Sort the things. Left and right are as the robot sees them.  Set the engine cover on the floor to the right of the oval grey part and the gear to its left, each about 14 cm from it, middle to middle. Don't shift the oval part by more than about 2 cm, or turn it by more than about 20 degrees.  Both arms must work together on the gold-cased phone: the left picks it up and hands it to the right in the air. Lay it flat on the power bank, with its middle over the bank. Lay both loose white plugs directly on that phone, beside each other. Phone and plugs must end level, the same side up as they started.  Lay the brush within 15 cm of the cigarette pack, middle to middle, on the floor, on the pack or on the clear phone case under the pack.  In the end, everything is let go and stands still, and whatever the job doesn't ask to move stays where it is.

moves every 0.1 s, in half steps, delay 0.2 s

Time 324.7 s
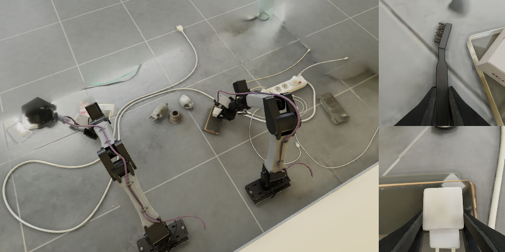C562 R539765409445582516535505593044 L370772387433573514526504597014

R488498495501494507490 L499508506
R488498492499494506490 L499508506
R490494490499494506490 L498508504
R490494490498494504490 L498508504
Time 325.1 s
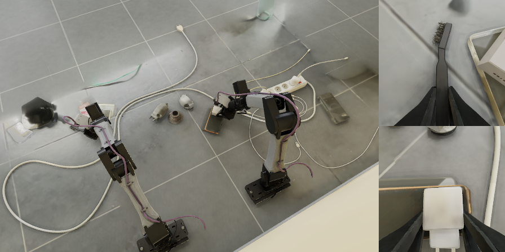C562 R538766411444580519535502594044 L370772387433573514525504597014

R490494490498494504490 L499508506
R490494490497494505490 L501508504
R491494489497494505490 L500508503
R492496491498496504490 L501506502
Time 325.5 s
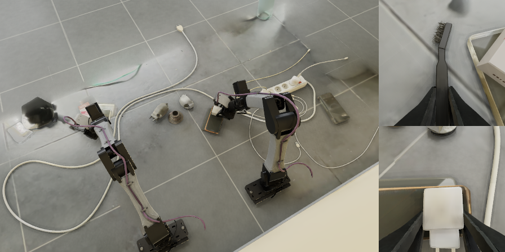C562 R538765411443580519534502594044 L369773387432572515525503597014

R495496494 L503506500
R496498495 L503504500
R497498497 L502504499
L502504499
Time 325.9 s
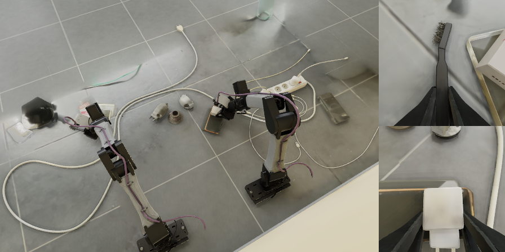C562 R537765410441579517533503594044 L369773387432572515525503597014

L504504499
L504504499
L504504499
L503504497
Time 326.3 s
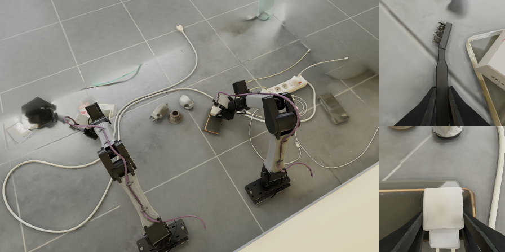C562 R537765410441579517532504595044 L369773388432572515525503597014

L503504497
R501498502500500500516 L503504497499500498527
R501498502500500500516 L503504497499500498527
R501498502500500500515 L503504497499500498522
L503504497
L502504499
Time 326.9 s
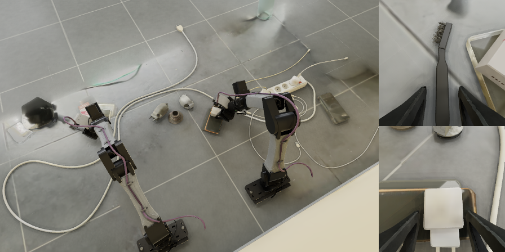C562 R537765410441579517532504595058 L369773388433572515525503597039

L500504497
R500468503 L499476498
R500438503 L498448501
R541420490499516493500 L529416510499506498500
R579410477500534487500 L555384522503512500500
R627444453492554478500 L599390530504522499500
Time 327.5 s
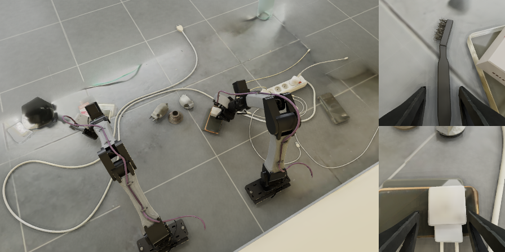C562 R537760409441580516532505595058 L370771387435575513526505596040

R663490437482570471500 L637382548507532499500
R678526427471578467508 L658388560513538500520
R678534427468578467508 L657400565514540501520
R676526428469578469500 L652418559513538500511
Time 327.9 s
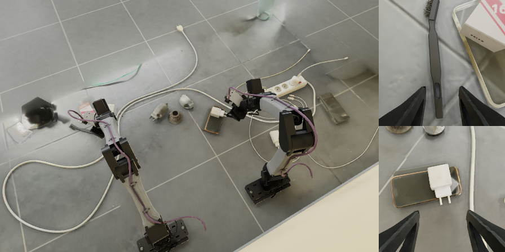C562 R556751400454585527556504583062 L390766388443581517539509592048

R676520428469578471500 L644426555512536498500
R676520421466578474500 L645426554512536498500
R675522416463576476500 L648422552510536497500
R659536416464570481500 L653420548510538497500
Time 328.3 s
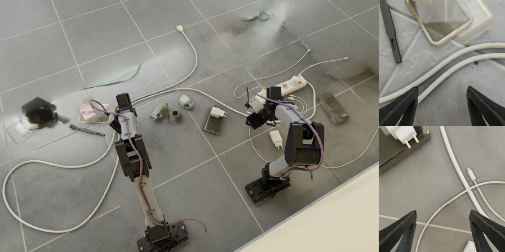C562 R582753390476592529584505555066 L417764395453584525557507582059

R642550417463564484500 L655422547509538495500
R591560438473542489500 L656424545507536496500
R549568459478524492500 L655424547507536496500
R522552477486512493500 L654422552507536496500
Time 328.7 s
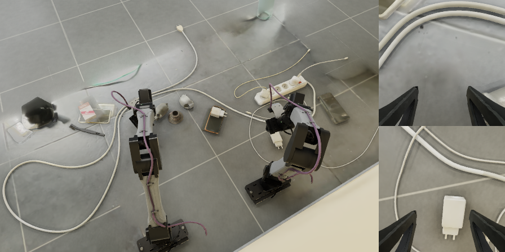C562 R605757380490597522597505523066 L443763400463588531573507568059

R516530492494508492500 L657434552506538495500
R517512499499508493500 L651468542499536496500
R516508500498506494500 L641502530495534497500
R513510494496506495500 L590528515494522499500
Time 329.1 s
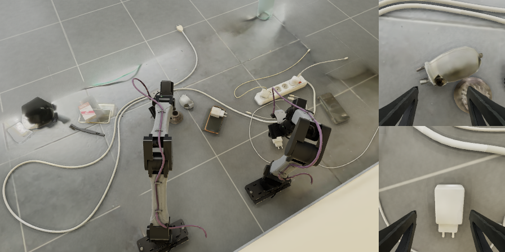C562 R606762378491598518598506521066 L470753408474588539585502553059

R511510494496506495500 L545534507497512500500
R506508495495504497500 L509510508503506503500
R503504495 L493492514507502502500
L491484518510500502500
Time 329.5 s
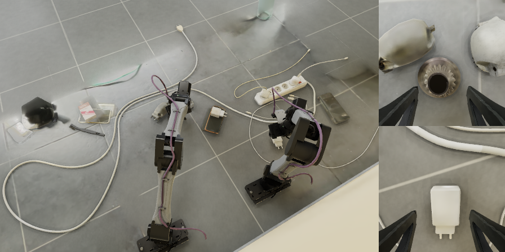C562 R607763378493598517598504519066 L483760408479591536590503543059

L491484518510500502500
L491484518510500502500
L491482518510500502500
L493484516510500502500
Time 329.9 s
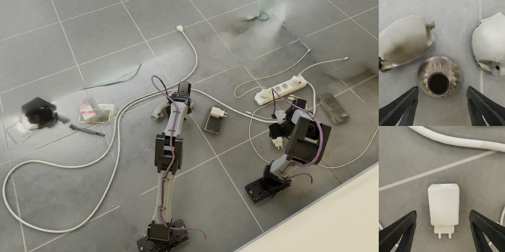C562 R607764377494599516598503518066 L483761408480591536590503543059

L495486512508500504500
L496488508505500503500
L498486504
R500498503 L498486504
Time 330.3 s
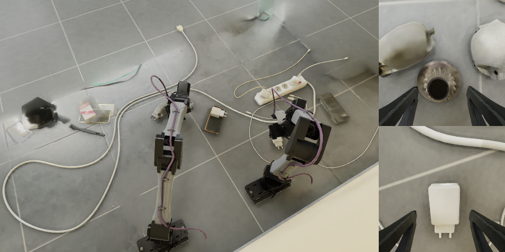C562 R607764377494599515598503518066 L482761409479590538590503543059

R501498504 L500486503
R501498504 L501486502
R501498504 L501488502
R501498504 L501488502
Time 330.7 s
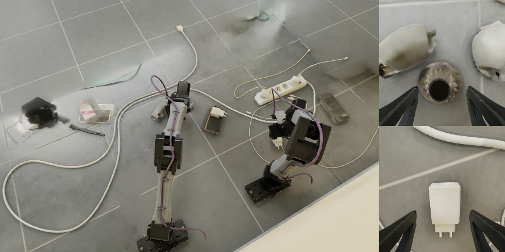C562 R607764376494599515598504518066 L482761410478590538590504543059

L501488502
L501488502
L501488502
L501488502
